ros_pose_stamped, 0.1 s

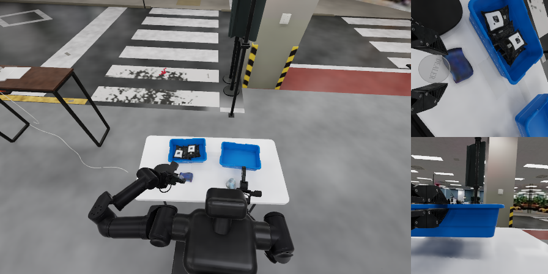R 507 -211 132, 100 -9 -2, -2 -5 -100, 8. L 383 260 137, 45 -24 -86, -47 -88 0, 56. Camera -122 71 1285, 62 2 -79, 8 -100 3
right_pose: {position: {x: 0.5070, y: -0.2113, z: 0.1319}, orientation: {x: -0.495, y: 0.514, z: -0.531, w: 0.457}}
right_gripper: {position: 0.0082}
left_pose: {position: {x: 0.3831, y: 0.2604, z: 0.1369}, orientation: {x: 0.936, y: -0.236, z: 0.254, w: 0.064}}
left_gripper: {position: 0.0564}

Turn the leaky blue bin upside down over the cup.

right_pose: {position: {x: 0.5053, y: -0.2077, z: 0.1874}, orientation: {x: -0.538, y: 0.458, z: -0.573, w: 0.416}}
right_gripper: {position: 0.0000}
left_pose: {position: {x: 0.3831, y: 0.2604, z: 0.1369}, orientation: {x: 0.936, y: -0.236, z: 0.255, w: 0.063}}
left_gripper: {position: 0.0158}
